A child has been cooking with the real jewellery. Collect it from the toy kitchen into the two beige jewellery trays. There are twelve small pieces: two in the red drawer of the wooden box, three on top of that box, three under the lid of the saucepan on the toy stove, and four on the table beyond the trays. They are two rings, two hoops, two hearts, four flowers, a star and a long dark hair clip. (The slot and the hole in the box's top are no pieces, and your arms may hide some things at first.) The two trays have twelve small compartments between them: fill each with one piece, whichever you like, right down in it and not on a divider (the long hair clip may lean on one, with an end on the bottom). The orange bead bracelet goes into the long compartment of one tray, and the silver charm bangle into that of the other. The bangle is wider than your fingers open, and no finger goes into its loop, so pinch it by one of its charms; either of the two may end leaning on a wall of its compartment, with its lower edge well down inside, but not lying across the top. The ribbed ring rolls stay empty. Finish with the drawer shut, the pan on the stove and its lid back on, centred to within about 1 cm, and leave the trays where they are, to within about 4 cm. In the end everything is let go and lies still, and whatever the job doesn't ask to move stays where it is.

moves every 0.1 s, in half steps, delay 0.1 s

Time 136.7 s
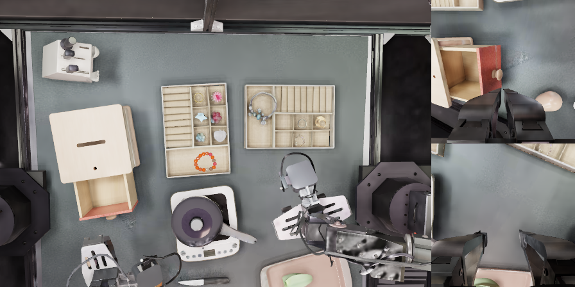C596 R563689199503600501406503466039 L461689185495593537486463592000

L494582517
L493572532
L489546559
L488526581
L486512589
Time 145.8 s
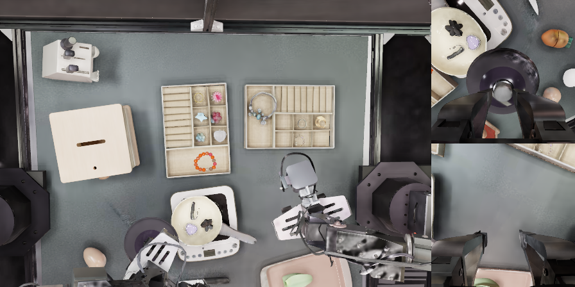C596 R563689199502600501406503466039 L482685178499600500558500582025

L445492489
L435494488
L422492482
L447494490
L449496491
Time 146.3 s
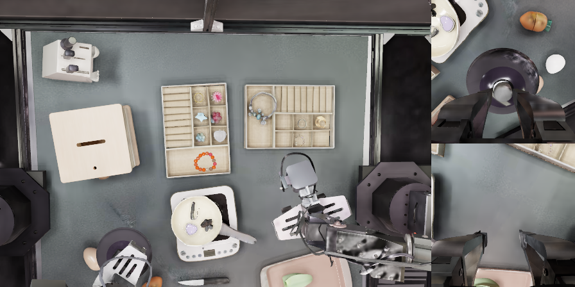C596 R563689199502600501406503466039 L468683173500600500558500581025

L448496493
L444496491
L452498493
L462500495
L476500499
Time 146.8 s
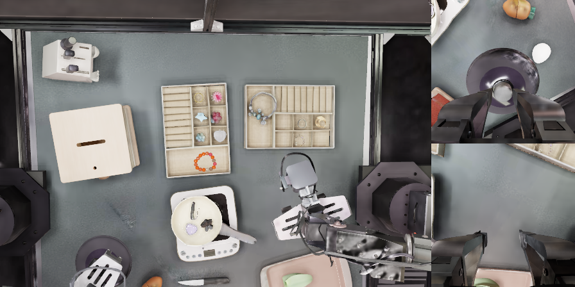C596 R563689199502600501406503466039 L458682170501600500558500581025

L479500501
L481502502
L481502502
L482500500
L481502502
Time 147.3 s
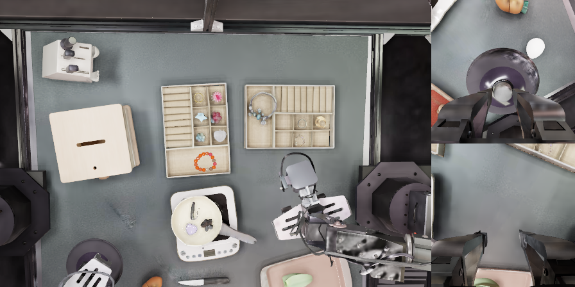C596 R563689199502600501406503466039 L453682168501600500558500581025

L482502500
L486502502
L491504505
L497504507
L499504506
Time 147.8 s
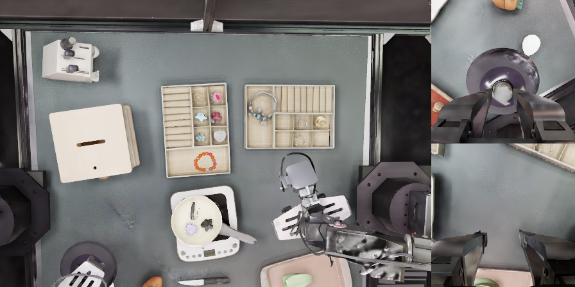C596 R563689199502600501406503466039 L451681167501600500558500581025

L499504506
L499504506
L499502506
L500502504
hold
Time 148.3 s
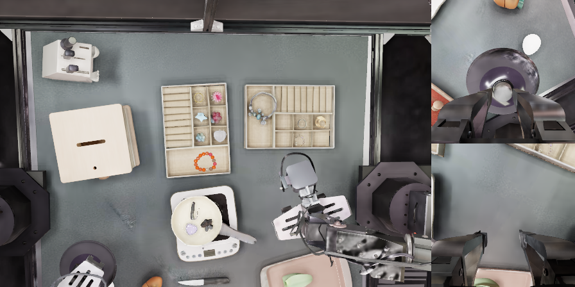C596 R563689199502600501406503466039 L450682168500600500557500582025

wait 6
R487502496498508499494
R470502492498514499494
R444504482498524499500
R426502478497532501500
R439502479497524501500
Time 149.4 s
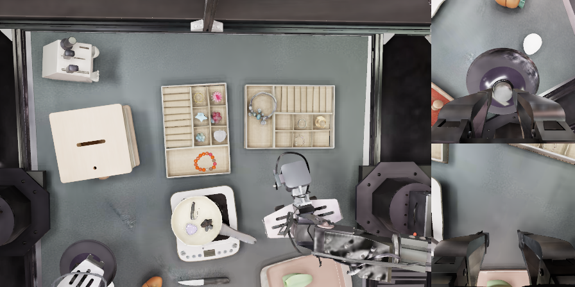C596 R557690197503600500403503477034 L450682168500600501557500582025

R437502478497526501500
R427502476497532501500
R437502478497526501500
R435500478497526501500
R427500476497532501500
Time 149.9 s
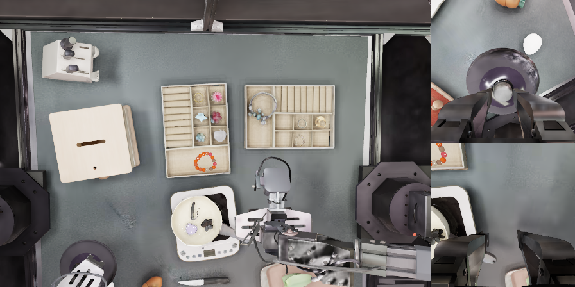C596 R543691194503600498400503500034 L450682168500600501557500582025

R437500478497526501500
R436498476496526503500
R428498474496532503500
R436498476498526504500
R434496475499526502500
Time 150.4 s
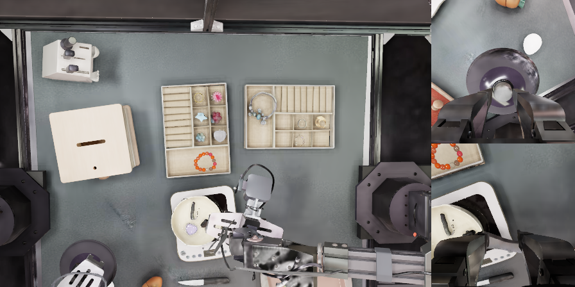C596 R529693190502600497403503524034 L450682168500600501557500582025

R428496474497530501500
R438496477497526501500
R435496478496526503500
R431494478498530504500
R438494477498526504500
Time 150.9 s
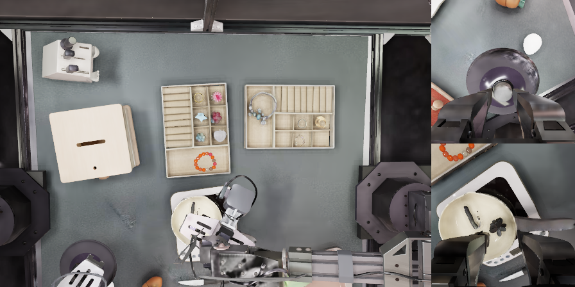C596 R515694186502600495411503545034 L450682168500600501557500582025

R447498477498524504500
R453500482496524503500
R462500482496520503500
R480502486499510502500
R492506489
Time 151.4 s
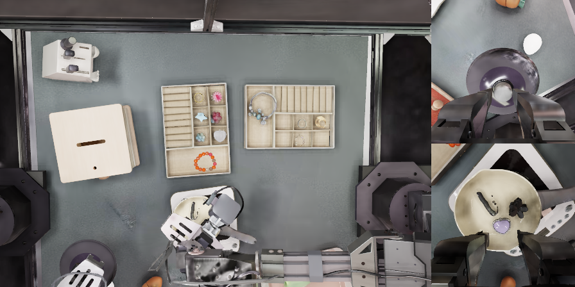C596 R505696184500600494420504561034 L450682168500600501557500582025

R499508493
R499508493
R504510495
R506512496
R507512495
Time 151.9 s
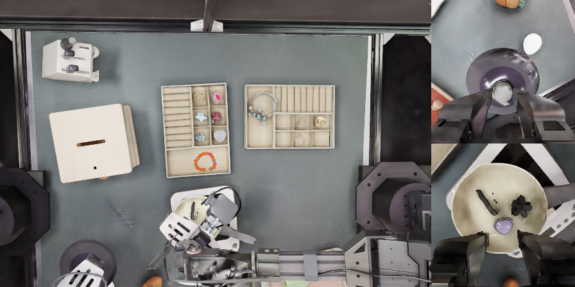C596 R504700183499600494421503562034 L450682168500600501557500582025

R507508495
R504502495
R504498495
R505496494
R505496494
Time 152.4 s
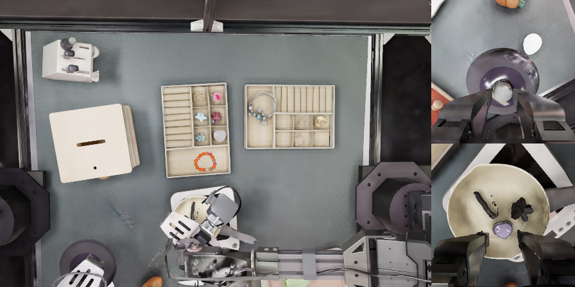C596 R504702183499600494421503562034 L450682168500600501557500582025

R505496494
R502492496
R501492498
R500490500
R500490500
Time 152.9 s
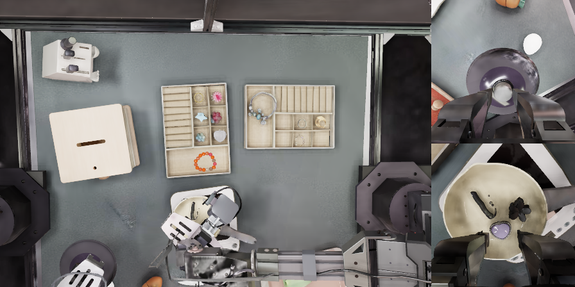C596 R504702182500600494421503562034 L450682168500600501557500582025

R500492500
R500494500
R499496502
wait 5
R499514497
R497528501
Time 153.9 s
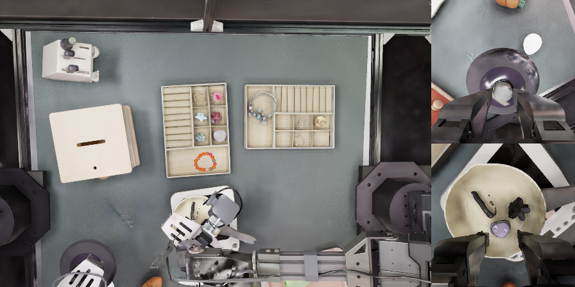C596 R504702182499600495421503562034 L450682168500600501557500582025

R501532498
R504534502
R504530500
R504526500
R504522500499500497465
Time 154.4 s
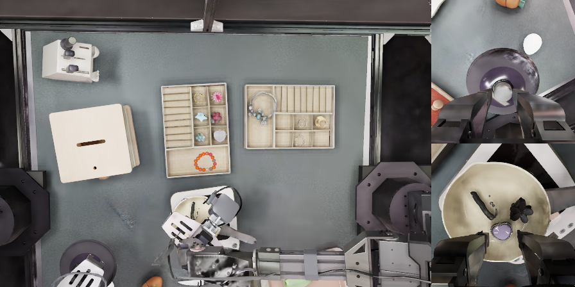C596 R504704183497600494421501562034 L450682168500600501557500582025

R504522500499500497465
R504522500500500496479
R504522500
R505522503
R505522503
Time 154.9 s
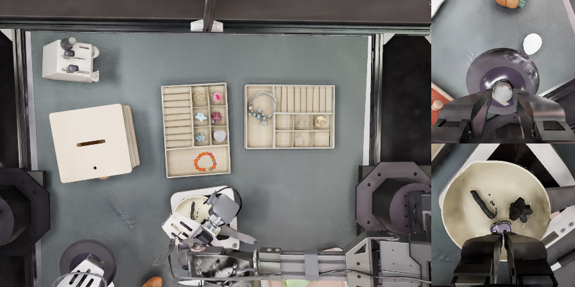C596 R504703182496600494421501562000 L450682168500600501557500582025

R505522503
R505522503
R505522503
R505522503
R505522503
R504506502
R504488502
R499462502
R491440500
R487434500
R487436500
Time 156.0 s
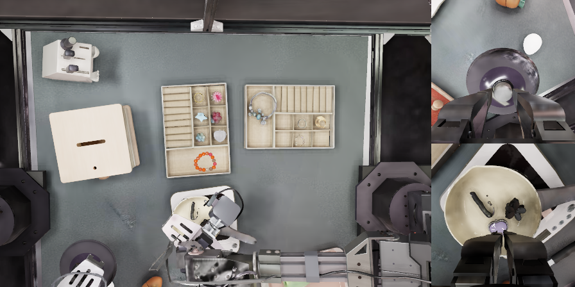C596 R505699182501600494421504562000 L450682168500600501557500582025

R487452500
R489468499499500506500
R491480500
R491482500
R491486500
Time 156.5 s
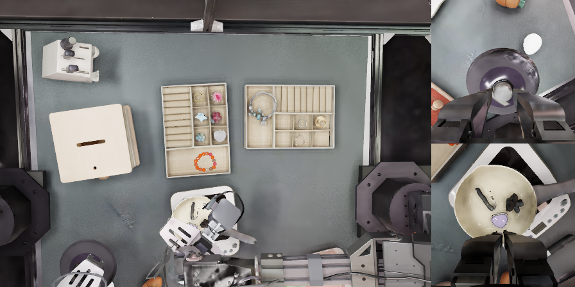C596 R505694182501600494421504562000 L450682168500600501557500582025

R491486500
R491488500
R494490499
R497494501
hold
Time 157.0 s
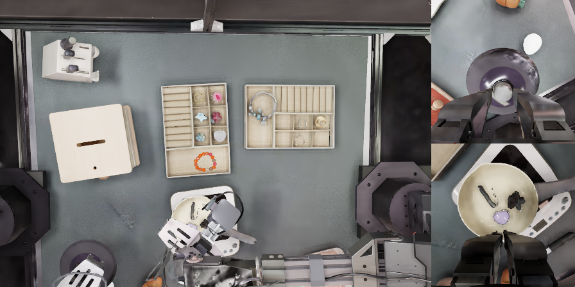C596 R504692182499600494421503562000 L450682168500600501557500582025

hold
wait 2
R499510502501510498537
R496518503501518498537
R498532504500516500527
R503548504501508498507
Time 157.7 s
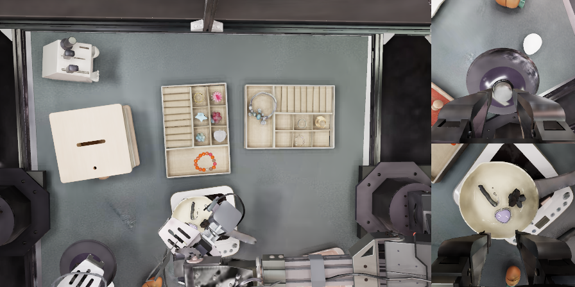C596 R503692182497600494425502566032 L450682168500600501557500582025

R510558503
R512560503501502494500
R512560503501502494500
R512548503501502494500
R512538503502502492500
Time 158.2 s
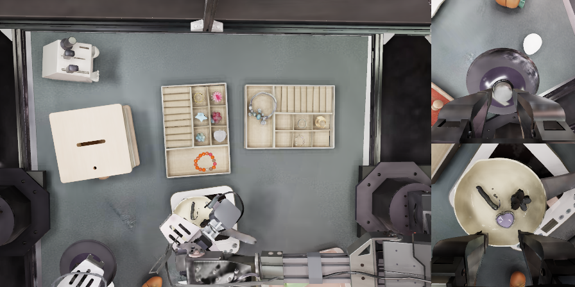C596 R502698182495600494426500568036 L450682168500600501557500582025

R513530502502502492500
R512530503502502492500
R510526503501500494500
R512526503502500492500
R510528503501500494500
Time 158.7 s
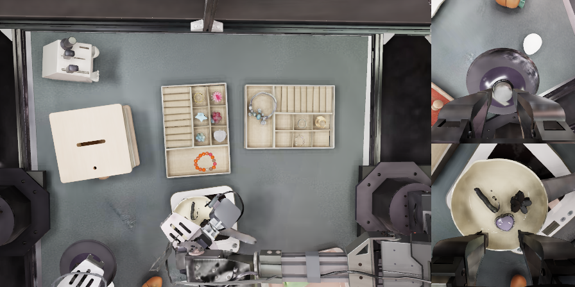C596 R502699183496600494427501568036 L450682168500600501557500582025

R506526501
R503524499
R501518498
R502516501
R503514499
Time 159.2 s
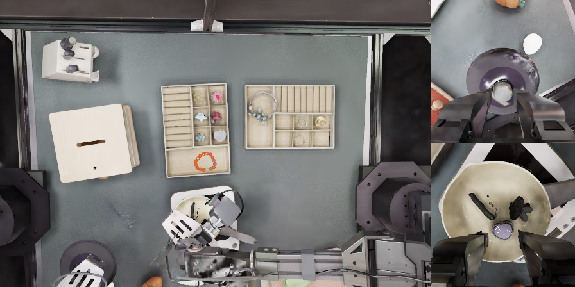C596 R503704183498600495427502568036 L450682168500600501557500582025

R504516500
R504514500
R504512502
R502508501
R502508501
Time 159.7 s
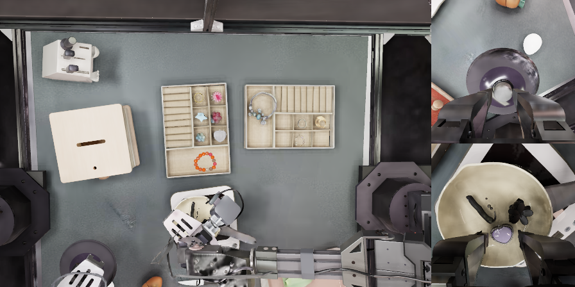C596 R504706183498600495427502568036 L450682168500600501557500582025

R502508501
R502508501
R502508501
R503508499
R502508501
R503508499500500500463
R502506501500500500463
R504506495499500497472
R506506496499500497472
R506506496499498497472
R506506496
R506506496
R506506496
R506506496
R504502497
R504496497
R504494497
R502490496
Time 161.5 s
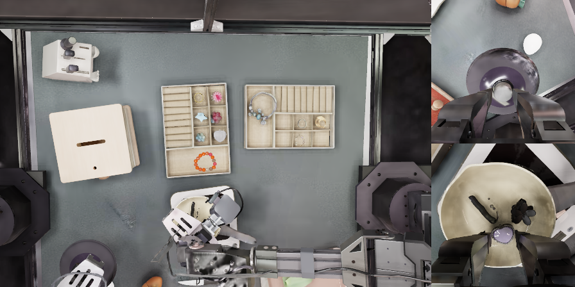C596 R503706183497600495427501569028 L450682168500600501557500582025

R497464496
R493438497
R489420495
R487408496
R487426496499500506490
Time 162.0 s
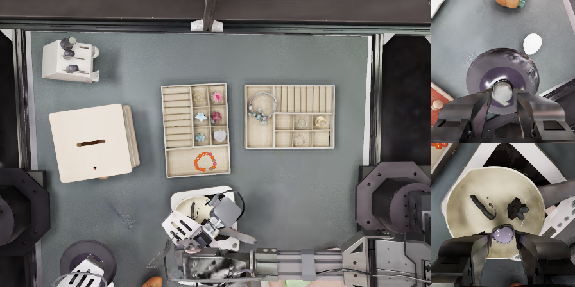C596 R504700183501600495427505568028 L450682168500600501557500582025

R490450497499500506490
R493468497499500506490
R491470496501500507490
R491470496501500507490
R491470496498500508490
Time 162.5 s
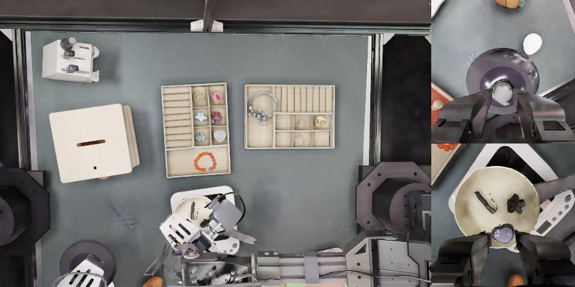C596 R504696183502600495427505568028 L450682168500600501557500582025

R492478494499500506490
R497488496
R498492495
R499498497
hold
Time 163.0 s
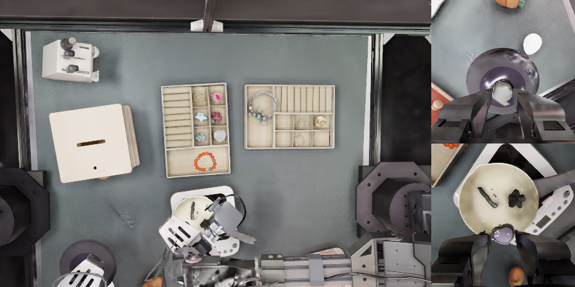C596 R503692183499600495427503569028 L450682168500600501557500582025

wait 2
R513502515500494500490
R526500528500490500490
R545506550501484498490
R556512567499484497490
R558514573499482497490
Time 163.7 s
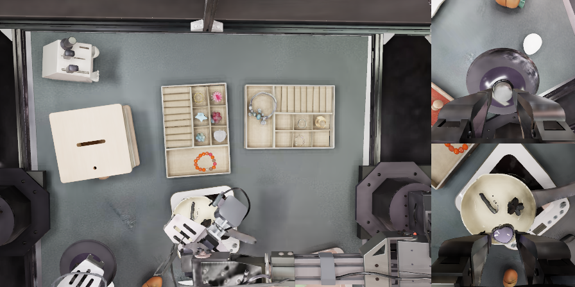C596 R507691186497600495422501562028 L450682168500600501557500582025

R562516570500482496490
R564516569500482496490
R566516570500482496490
R547516549500490496490
R548518548500488496490
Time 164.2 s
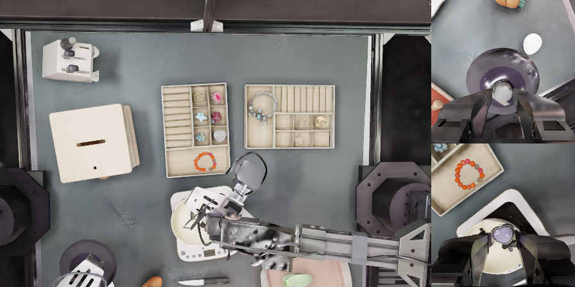C596 R518691200498600494414501550028 L450682168500600501557500582025

R556518554500484496490
R564518566500482496490
R548516552498490495490
R547518549498488495490
R555520551498484495490
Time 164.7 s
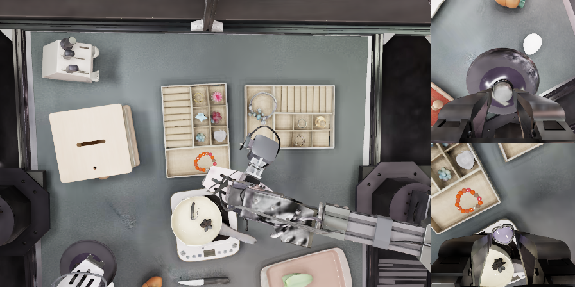C596 R527691210499600494408501540028 L450682168500600501557500582025

R565520563500482496490
R549518550500490496490
R551518547498488495490
R557520552498484495490
R566520565498482495490
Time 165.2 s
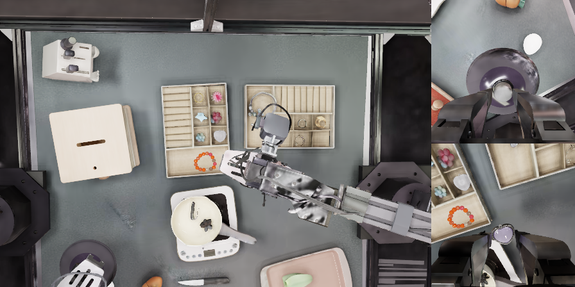C596 R536692219499600494404501529028 L450682168500600501557500582025

R548520548497490496490
R550520544498490495490
R555520547498484495490
R566520561498482495490
R553520546498490495490
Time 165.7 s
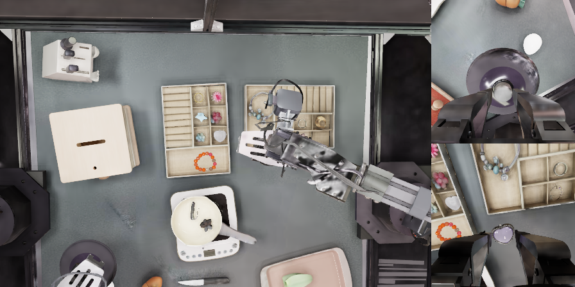C596 R546692231500600493401501514028 L450682168500600501557500582025

R550520544498488495490
R557522548498480495490
R562522555498480495490
R555542547498490495490
R543560534497494496490
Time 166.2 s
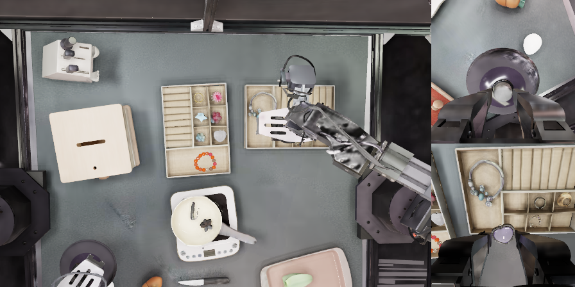C596 R556693242501600494400501502028 L450682168500600501557500582025

R529580518495496496490
R521590508495500493490
R516570499495502493490
R516546494495500493490
R516532494495500493490
